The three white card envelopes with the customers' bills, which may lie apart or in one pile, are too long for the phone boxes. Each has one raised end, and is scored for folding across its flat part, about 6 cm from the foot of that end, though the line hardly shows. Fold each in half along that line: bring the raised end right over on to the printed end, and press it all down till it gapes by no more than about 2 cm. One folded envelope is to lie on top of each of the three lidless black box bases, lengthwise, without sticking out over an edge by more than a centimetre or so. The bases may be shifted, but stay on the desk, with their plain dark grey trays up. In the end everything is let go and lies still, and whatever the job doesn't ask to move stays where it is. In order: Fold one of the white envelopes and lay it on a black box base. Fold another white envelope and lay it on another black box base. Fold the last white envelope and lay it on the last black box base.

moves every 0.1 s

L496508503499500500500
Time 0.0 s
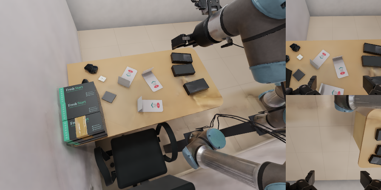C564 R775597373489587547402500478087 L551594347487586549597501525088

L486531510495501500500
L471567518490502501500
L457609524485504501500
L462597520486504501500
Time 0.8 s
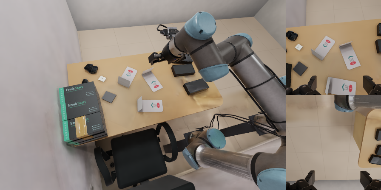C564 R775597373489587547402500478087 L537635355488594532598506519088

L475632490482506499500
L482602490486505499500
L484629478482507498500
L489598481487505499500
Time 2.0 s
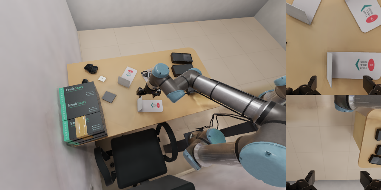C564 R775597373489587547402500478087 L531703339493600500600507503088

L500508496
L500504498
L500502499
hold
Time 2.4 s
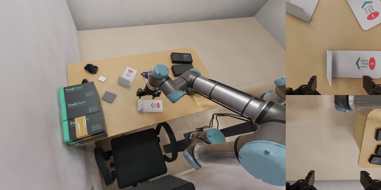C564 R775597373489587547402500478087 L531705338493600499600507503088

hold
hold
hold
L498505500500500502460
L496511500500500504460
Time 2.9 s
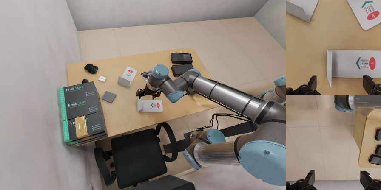C564 R775597373489587547402500478087 L531705338492600499600508503088

L494516499500500507460
L493520499500500508490
L494518499500500507460
L493519499500500508475
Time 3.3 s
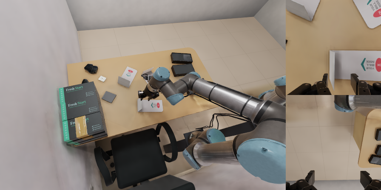C564 R775597373489587547402500478087 L530709338487599499599514503048

L493519499500500508485
L493519499500500508485
L493519499500500508500
L494518499500500507500
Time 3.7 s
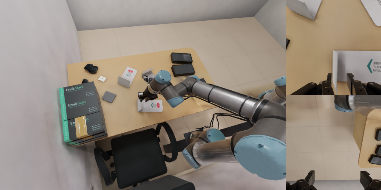C564 R775597373489587547402500478087 L528714338480598500598520502033

L495514500500500506500
L496513500500500504500
L497512500
L497512500
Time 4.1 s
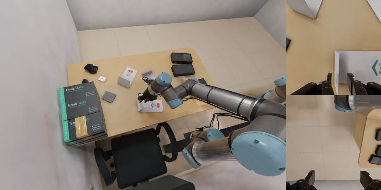C564 R775597373489587547402500478087 L527717338476597500597524502033

L497511500
L497511500
L498510500
L498509499
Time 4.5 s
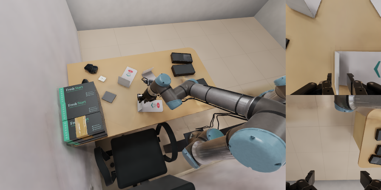C564 R775597373489587547402500478087 L526720338476597500597524502033

L498508499
L498507499
L498506500
L498506500
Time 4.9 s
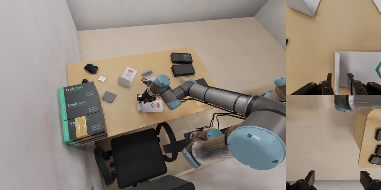C564 R775597373489587547402500478087 L526722338476597500597524502033

L498505500
L498505500
L499505500
L499504499
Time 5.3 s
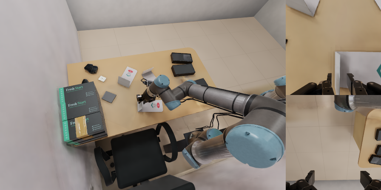C564 R775597373489587547402500478087 L525723338476597500597524502033

L499504499
L499504499
L499504500
L499504500
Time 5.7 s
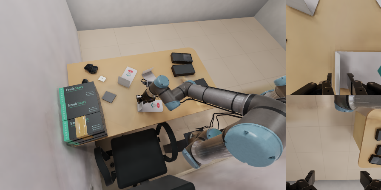C564 R775597373489587547402500478087 L525724338476597500597524502033

L499504500
L499504500
L499504500
L499503499
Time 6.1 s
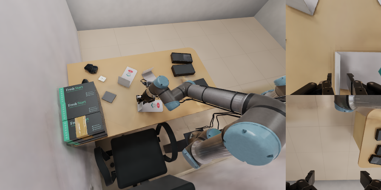C564 R775597373489587547402500478087 L525725338476597500597524502033

L499502499
hold
hold
hold
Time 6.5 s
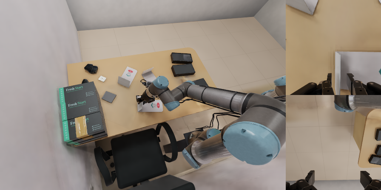C564 R775597373489587547402500478087 L525725338476597500597524502033

L500500500500500500468
L500500500500500500468
L500500500500500500468
hold
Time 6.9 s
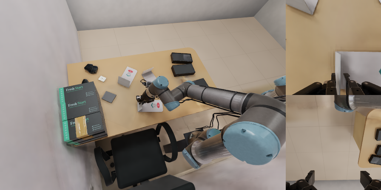C564 R775597373489587547402500478087 L525725338476597500597524502011

L500500500500500500482
hold
hold
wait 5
L505480501
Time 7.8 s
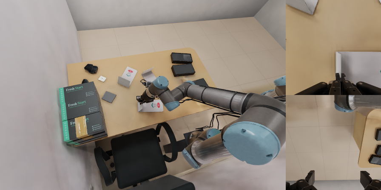C564 R775597373489587547402500478087 L525725338476597500597524502003

L510461501
L518442501
L523430502
L529425502
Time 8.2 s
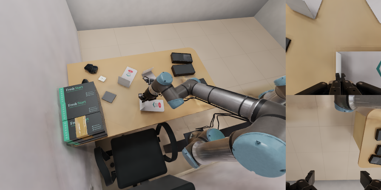C564 R775597373489587547402500478087 L528714338476597499597524502003

L534424502
L540425502500500495498
L544427502500500491498
L545427502501500487498
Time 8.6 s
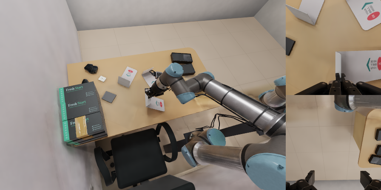C564 R775597373489587547402500478087 L537696338479598499598521502003

L544426502501500484498
L539424502501500482498
L534421501501500481498
L524439500501500485498
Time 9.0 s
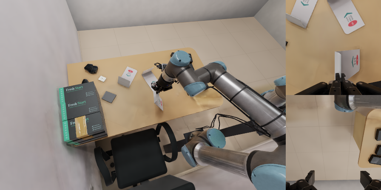C564 R775597373489587547402500478087 L547679339493600499600507502003

L515457500501500490498
L509475499501500495498
L504486500
L502493500
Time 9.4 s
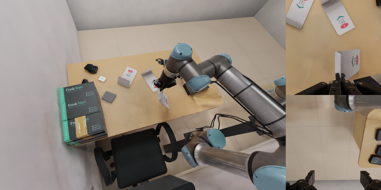C564 R775597373489587547402500478087 L549671338500600500600500502003

L501496500
L500498500
hold
hold
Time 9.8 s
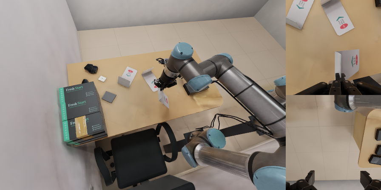C564 R775597373489587547402500478087 L550670338500600500600500502003

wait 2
L500500503
L502498514498499500498
L506496530496498501498
L512493550494497503498
L520491571492496505498
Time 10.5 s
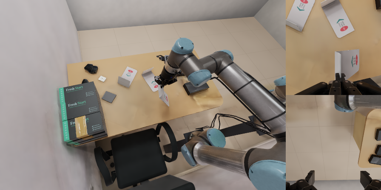C564 R775597373489587547402500478087 L551669344499600498600501504003

L530489590491495507498
L542489607491495510498
L557489620491494512498
L549492595494496510498
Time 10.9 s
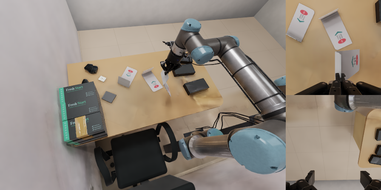C564 R775597373489587547402500478087 L560666368491599490599509508003

L562494600495496512498
L576496603496496514498
L564497582497497511498
L580498588498496513498
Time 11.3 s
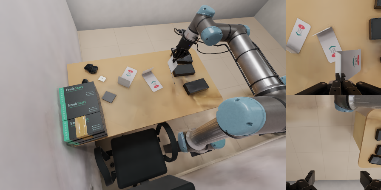C564 R775597373489587547402500478087 L576665391482597487597520511003

L594500589500497514498
L578501571500497512498
L591502572502498513498
L599504568503498514498
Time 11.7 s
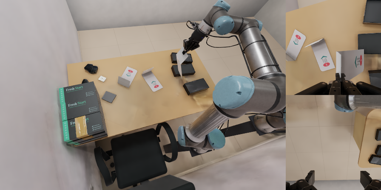C564 R775597373489587547402500478087 L596664409472595487595530513003

L607505566504498514498
L607506559505499513498
L596506548505499511498
L574506534504500509498
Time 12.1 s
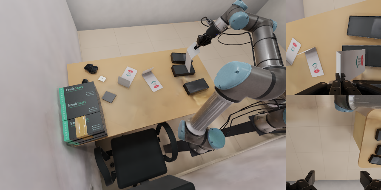C564 R775597373489587547402500478087 L621665423462592490591539516003

L550504521503500506498
L530503512502500503498
L516503506
L508502503
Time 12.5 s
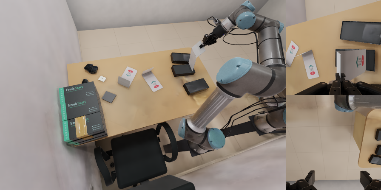C564 R775597373489587547402500478087 L630666427459591492589542517003

L504502501
L502502501
L502502501
L501501500
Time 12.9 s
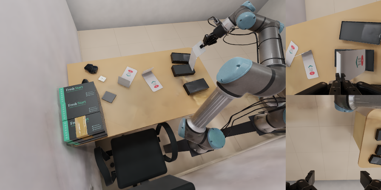C564 R775597373489587547402500478087 L631666427459591492589542517003

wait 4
L496505499
L493510498
L494516498
L496519498
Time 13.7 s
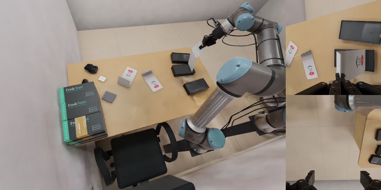C564 R775597373489587547402500478087 L630669427459591492589542517003

L498515499
L504513500
L510511502
L515510503
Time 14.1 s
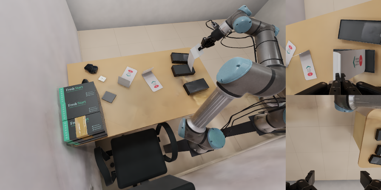C564 R775597373489587547402500478087 L631672427459591492589542517003

L519511504
L518510503
L518511504
L519511504
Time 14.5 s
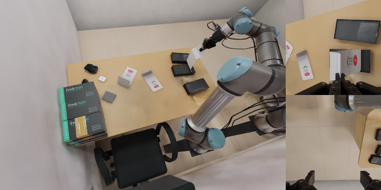C564 R775597373489587547402500478087 L635675428459591492589542517003

L519512504
L520513504500500499498
L520513504
L518515504500500498498
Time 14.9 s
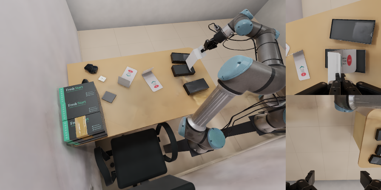C564 R775597373489587547402500478087 L640678428459591492589542517003

L517517504501500497498
L516519504501500497498
L515521503501500496498
L513519503500500497498
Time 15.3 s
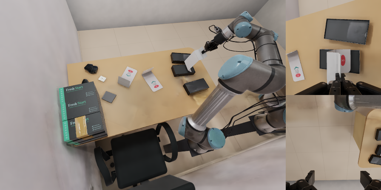C564 R775597373489587547402500478087 L644682429461592493590539517003

L510520502500500496498
L508521502501500496498
L507522501501500495498
L506524501501500495498
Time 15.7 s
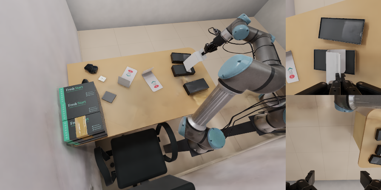C564 R775597373489587547402500478087 L646687430465593493592536517003

L505522501501500495498
L502522500501500495498
L499523500501500495498
L497524499501500495498
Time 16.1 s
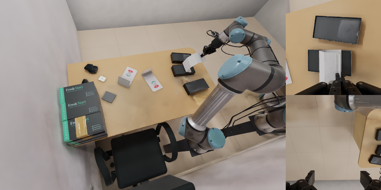C564 R775597373489587547402500478087 L647692430469595494593532517003

L496524499501500494498
L495524499501500494498
L496518499501500495498
L494517499501500495498
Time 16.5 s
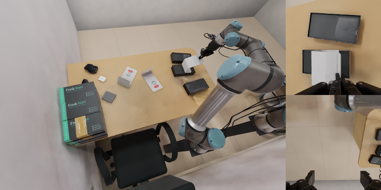C564 R775597373489587547402500478087 L646698430473596495595528518003

L492516498501500495498
L490517498501500495498
L488518497502500494498
L487519497502500494498
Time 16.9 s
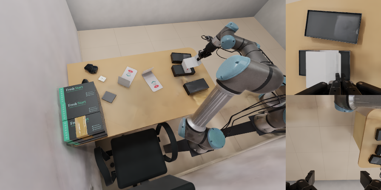C564 R775597373489587547402500478087 L644703429477597495596523518003

L487518497502500495498
L486516497501500495498
L484515497501500495498
L483514496501500495498
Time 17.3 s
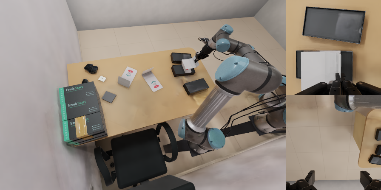C564 R775597373489587547402500478087 L641707429481598496597519518003

L481514496501500495498
L481513496502500495498
L480513496502500495498
L483511497501500495498
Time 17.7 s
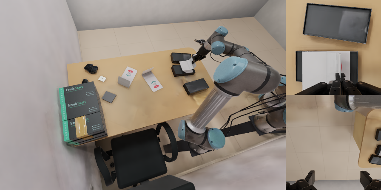C564 R775597373489587547402500478087 L637711428485599497597515518003

L484511497501500495498
L485512497501500494498
L485513496501500494498
L485514496502500494498
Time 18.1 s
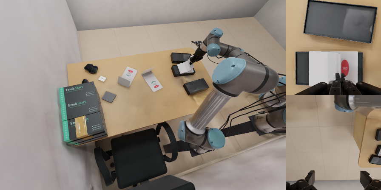C564 R775597373489587547402500478087 L633714427490599498598510518003

L485513496502500494498
L487511497502500495498
L490510498501500495498
L493510499501500496498
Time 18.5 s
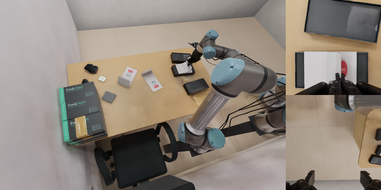C564 R775597373489587547402500478087 L630717427494600499598506518003

L496511499501500496498
L497512499501500496498
L498512499501500496498
L498511499501499496498
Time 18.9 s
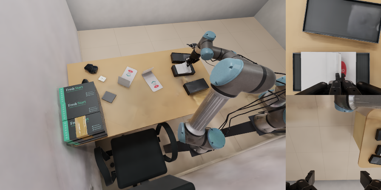C564 R775597373489587547402500478087 L630719427498600500598502518003

L500509500
L502507500
L504505501
L505504501
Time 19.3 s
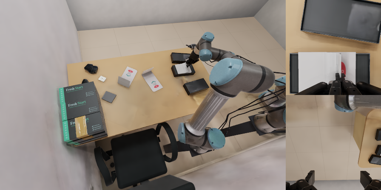C564 R775597373489587547402500478087 L630721427500600500598500519003

L505503501
L505503501
L505503501
L505502501
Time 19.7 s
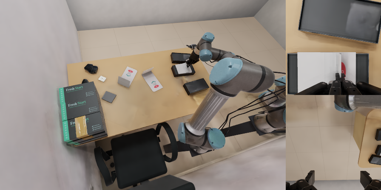C564 R775597373489587547402500478087 L631722427500600500598500519003

L504502501
L504502501
L504502501
L504502501
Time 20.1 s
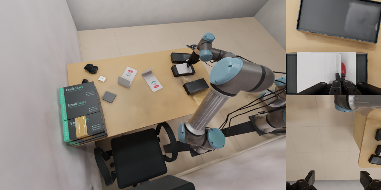C564 R775597373489587547402500478087 L632722427500600500598500519003

L504501501
L504501501
L504501501
L504502501
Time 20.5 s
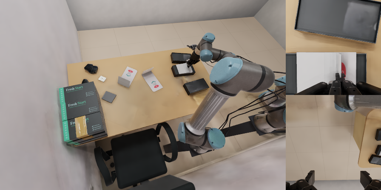C564 R775597373489587547402500478087 L633723427500600500598500519003

L504501501
L503501501
L502501501
hold
